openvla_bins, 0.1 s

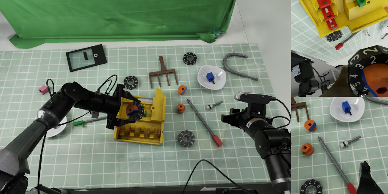R 305 51 705, 4 -23 97, 100 6 -3, 32. L -43 46 717, 75 23 62, 25 -97 6, 64. Camera 860, 0 -44 -90

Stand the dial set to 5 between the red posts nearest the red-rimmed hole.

121 127 126 127 124 129 76 129 128 128 123 128 124 60
